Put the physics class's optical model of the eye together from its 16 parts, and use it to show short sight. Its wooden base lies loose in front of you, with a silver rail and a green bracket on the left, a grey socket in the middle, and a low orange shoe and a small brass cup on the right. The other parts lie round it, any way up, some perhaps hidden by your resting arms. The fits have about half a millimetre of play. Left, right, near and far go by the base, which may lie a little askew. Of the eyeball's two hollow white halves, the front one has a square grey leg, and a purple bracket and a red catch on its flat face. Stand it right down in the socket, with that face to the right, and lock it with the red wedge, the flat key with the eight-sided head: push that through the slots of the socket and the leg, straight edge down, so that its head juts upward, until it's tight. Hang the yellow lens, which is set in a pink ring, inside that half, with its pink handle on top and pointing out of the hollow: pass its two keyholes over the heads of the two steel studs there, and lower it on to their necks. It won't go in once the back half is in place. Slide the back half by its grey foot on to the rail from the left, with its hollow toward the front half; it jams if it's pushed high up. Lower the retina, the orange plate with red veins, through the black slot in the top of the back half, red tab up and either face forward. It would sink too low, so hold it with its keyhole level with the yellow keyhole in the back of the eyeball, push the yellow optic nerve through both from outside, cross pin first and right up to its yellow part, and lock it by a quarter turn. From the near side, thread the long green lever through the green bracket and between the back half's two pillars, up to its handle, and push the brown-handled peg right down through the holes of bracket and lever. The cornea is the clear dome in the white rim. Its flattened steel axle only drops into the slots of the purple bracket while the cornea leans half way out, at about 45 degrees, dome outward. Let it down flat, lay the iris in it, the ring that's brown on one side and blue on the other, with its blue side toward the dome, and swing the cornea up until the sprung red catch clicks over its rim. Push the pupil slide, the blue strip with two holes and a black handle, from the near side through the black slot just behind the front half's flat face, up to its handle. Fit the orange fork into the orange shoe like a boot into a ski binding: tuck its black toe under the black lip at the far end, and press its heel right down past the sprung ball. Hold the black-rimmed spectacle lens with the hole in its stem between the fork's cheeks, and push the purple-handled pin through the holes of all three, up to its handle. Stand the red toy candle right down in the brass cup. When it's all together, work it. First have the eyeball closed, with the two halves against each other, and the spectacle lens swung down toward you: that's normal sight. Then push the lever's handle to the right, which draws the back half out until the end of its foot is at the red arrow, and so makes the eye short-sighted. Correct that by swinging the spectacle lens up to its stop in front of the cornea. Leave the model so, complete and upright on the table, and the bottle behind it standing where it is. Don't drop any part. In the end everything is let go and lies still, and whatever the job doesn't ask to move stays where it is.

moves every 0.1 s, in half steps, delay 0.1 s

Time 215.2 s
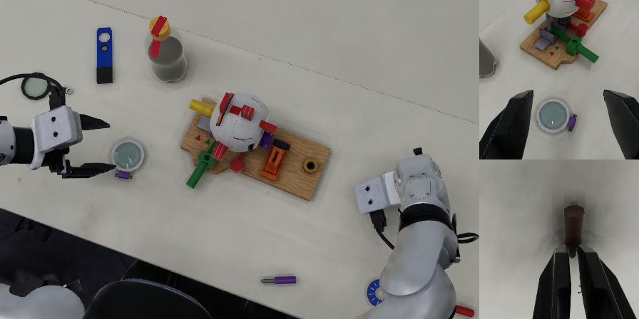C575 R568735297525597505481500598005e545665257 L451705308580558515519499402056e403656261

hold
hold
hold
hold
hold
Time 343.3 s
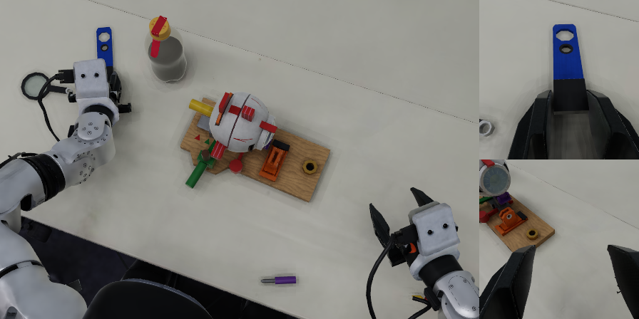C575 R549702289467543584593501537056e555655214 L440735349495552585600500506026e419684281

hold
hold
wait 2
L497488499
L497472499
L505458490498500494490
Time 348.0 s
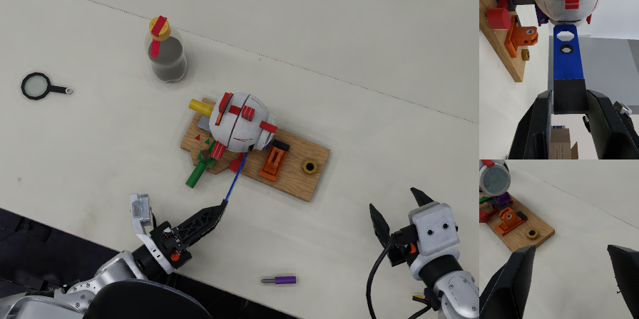C575 R549702289467543584593501537056e555655214 L491711287580501559503400497026e412702245

L503490497498500494490
L502490495498500494490
L502490495498500494490
L502490495
L503494497
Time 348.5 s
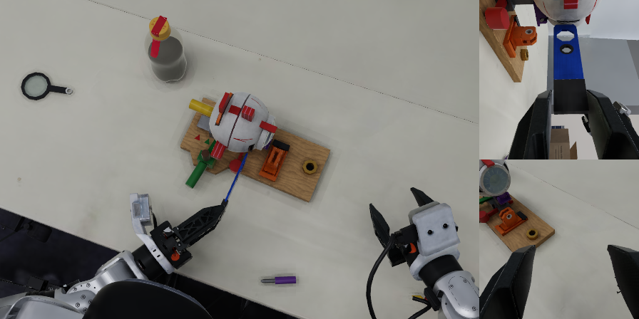C575 R549702289467543584593501537056e555655214 L491710287580499559501400497026e412702245

L501498497
hold
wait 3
L501500504501500497490
L502498506
L503500508
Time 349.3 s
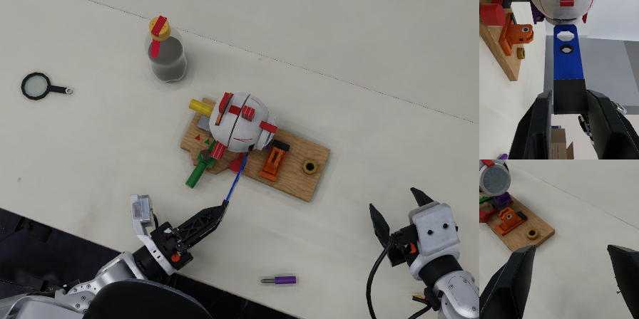C575 R549702289467543584593501537056e555655214 L492710287580498560500400498026e412703245

L502500506
L503502508
L503502508
L503502509e507508491
L503502509e509508488
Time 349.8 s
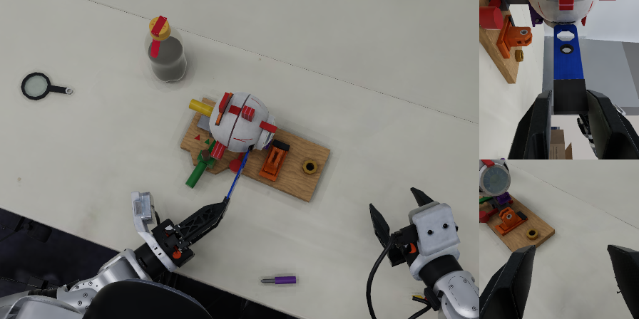C575 R549702289467543584593501537056e555655214 L492710288580498560499400498026e413703245

L503502514
L503500516
L502502512
L502502506
L501502504
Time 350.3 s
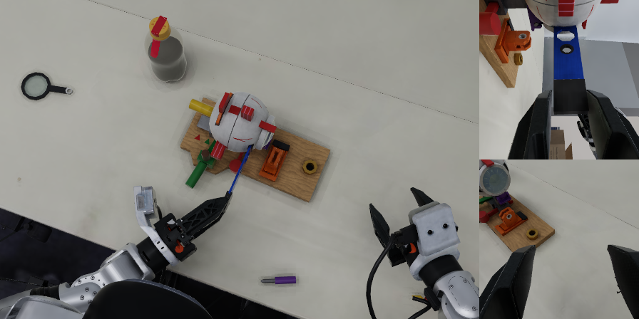C575 R549702289467543584593501537056e555655214 L493710289580498560499400497026e414704245

hold
hold
hold
L503500508503500501490
L505500513
L505500513
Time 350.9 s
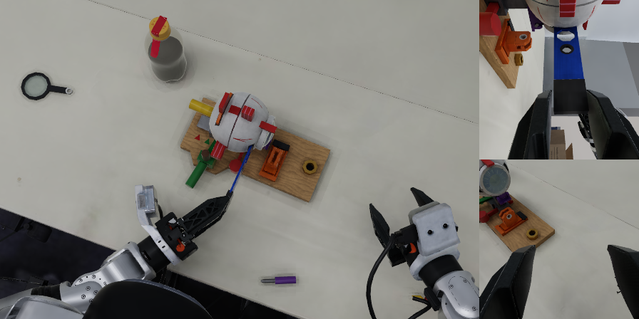C575 R549702289467543584593501537056e555655214 L494710291580498559500400497026e415705245

L505500515
L505498515
L506498517e515512495
L505498515e516512490
L504498518
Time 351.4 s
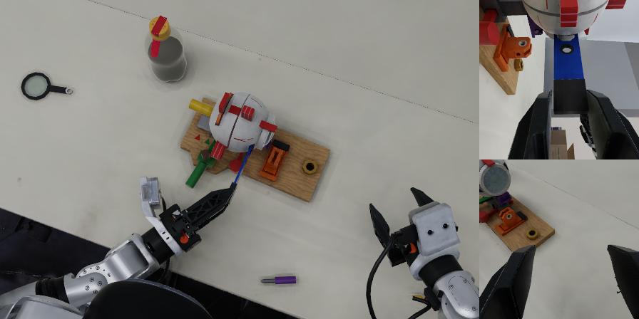C575 R549702289467543584593501537056e555655214 L495710294580498560499400498026e416706247

L505498515
L506498517
L505498515
L505498515e515510495
L505498515e518512491
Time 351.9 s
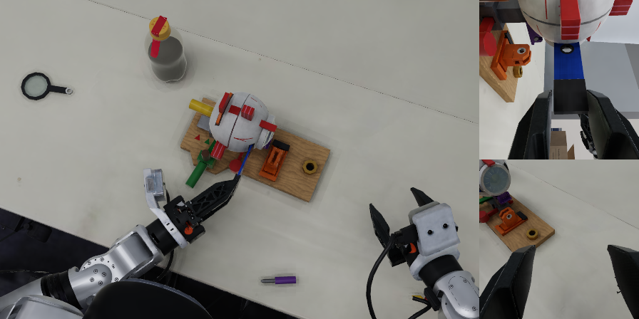C575 R549702289467543584593501537056e555655214 L496710296581498559500400497025e419708247

L505498520503500501490
L503498516
L505496515
L507496514e518510498
L508496516e522512496
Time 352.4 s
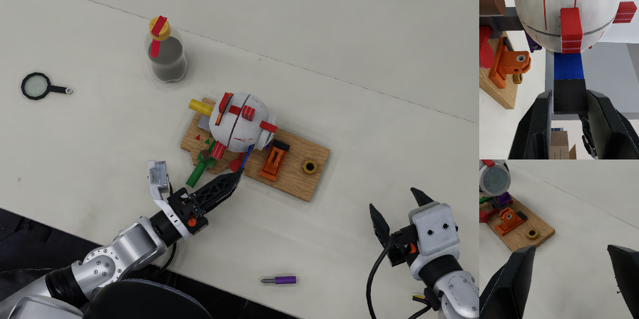C575 R549702289467543584593501537056e555655214 L498710300580499559501400497025e422709247

L506496517
L505496515
L506496517
L506496517
L505496515e520510497
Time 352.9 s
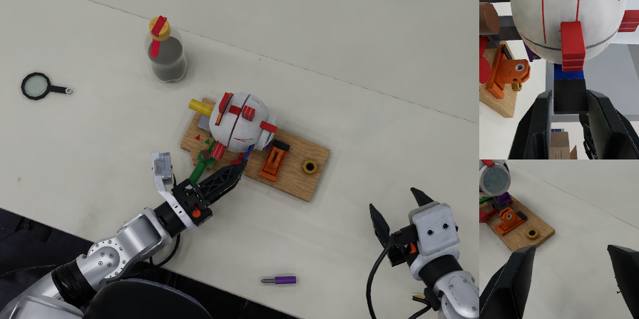C575 R549702289467543584593501537056e555655214 L499710303581499559502400496025e425711248

L507496514e525512493
L506496517504498499490
L505496515
L503496509
L502496506
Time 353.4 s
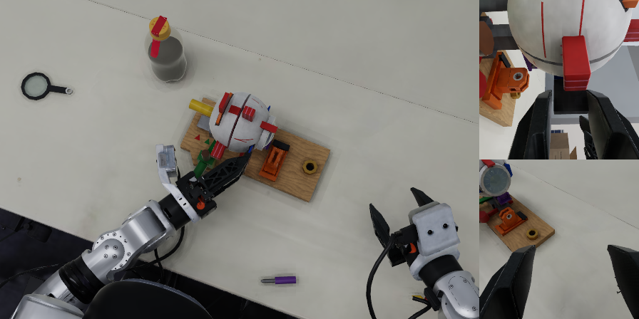C575 R549702289467543584593501537056e555655214 L500711305581498559501400495025e428712248

L500500500500500500490
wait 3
L500500500500500500514
L500500500500500500513
L500498500500500500511
hold
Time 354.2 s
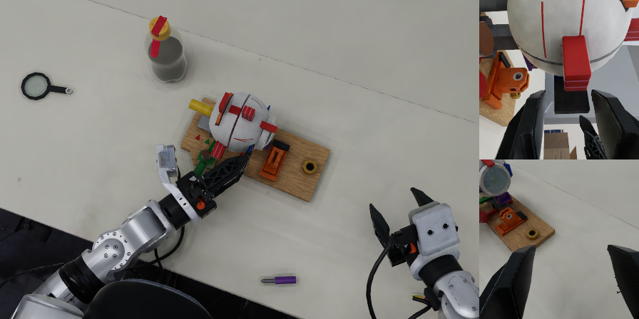C575 R549702289467543584593501537056e555655214 L500711305581498559501400495037e428712248

hold
hold
hold
L491498493
L480498486
L469496477500500500492
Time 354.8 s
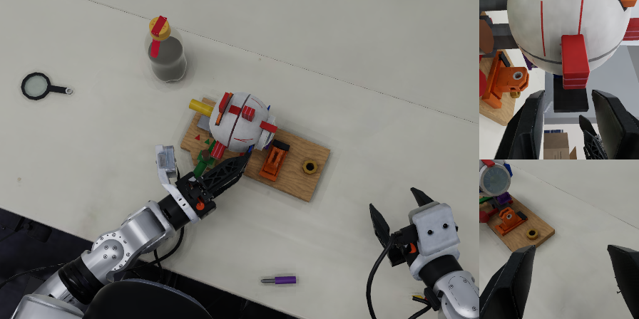C575 R549702289467543584593501537056e555655214 L499711303580499559502400496037e427712246

L465492474500500500492
L476492479500500500495e490496465
L486492479493500505476e501500466
L491496480489498510476
L493498481491500512487
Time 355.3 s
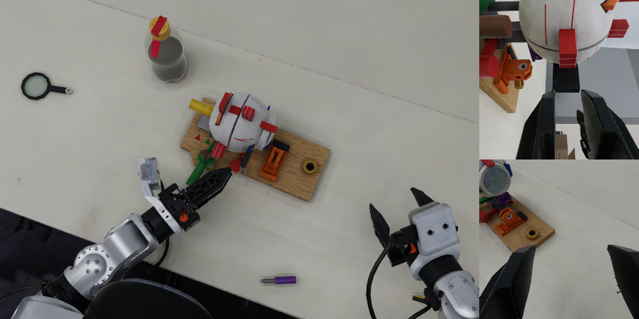C575 R549702289467543584593501537056e555655214 L493710299580503561504400500005e424711240

L501500485487500511495
L508502487484500514500
L509502488486500509500
L511502496493500505500e521508495
L511504502e524510496
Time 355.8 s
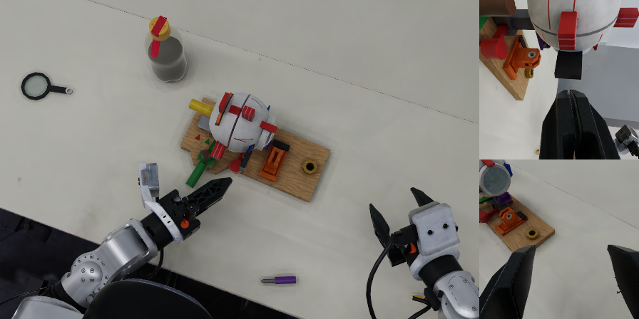C575 R549702289467543584593501537056e555655214 L494709297578513561511401508000e426711239

L513506508
L513510508
L510510505
L508508499
L505506496
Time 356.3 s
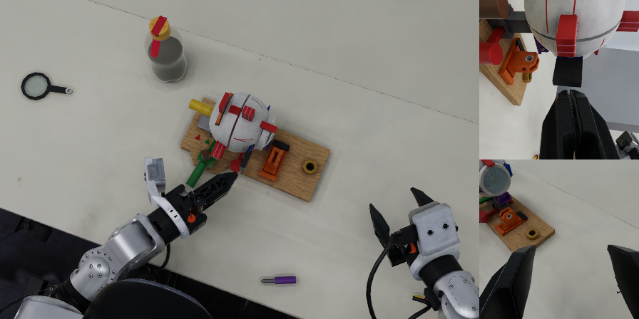C575 R549702289467543584593501537056e555655214 L496710299578514561512401508000e428713240

L503504497
L503504497
L503504497
L503504497
hold
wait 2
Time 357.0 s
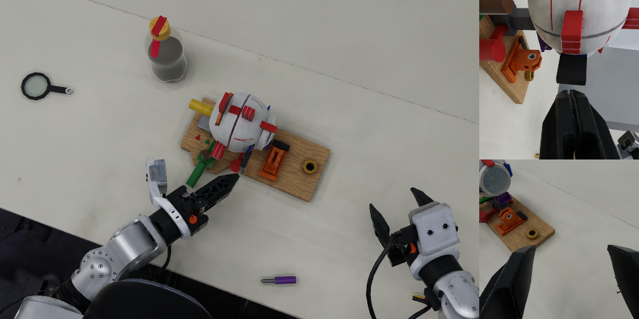C575 R549702289467543584593501537056e555655214 L497710299579515560512401508000e429713240

hold
L501498504
L503498508498504501500
L503496509
L504498511497504499500
L502500512
L502502512
L501500508e515504499
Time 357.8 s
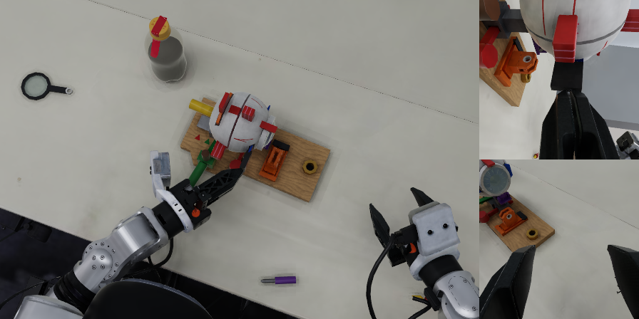C575 R549702289467543584593501537056e555655214 L498710301580514558512401508000e430713243

L499502504e513504495
L497500503
L496502501
L497502503
L497502503
